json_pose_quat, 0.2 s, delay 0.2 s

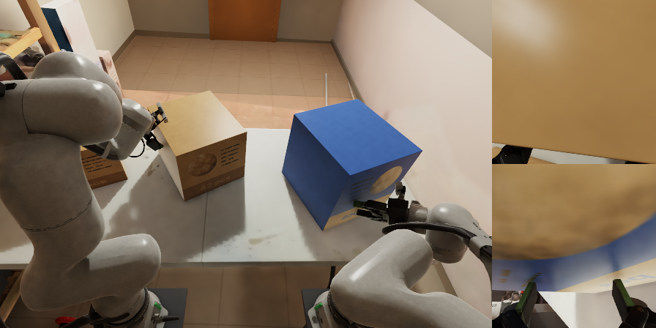R 330 -421 114, 46 81 -36, 20 -49 -85, 91. L 611 344 177, 48 -25 -84, -81 -49 -32, 90. Camera -230 22 919, 69 -4 -72, -1 -100 5
{"right": {"position": [0.330, -0.421, 0.114], "rotation": [0.506, -0.822, 0.039, -0.258], "gripper": 0.091}, "left": {"position": [0.611, 0.344, 0.177], "rotation": [0.020, -0.816, 0.506, -0.279], "gripper": 0.090}}

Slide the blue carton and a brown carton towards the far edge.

{"right": {"position": [0.339, -0.417, 0.122], "rotation": [0.513, -0.815, 0.040, -0.266]}, "left": {"position": [0.611, 0.350, 0.165], "rotation": [0.011, -0.814, 0.507, -0.285]}}
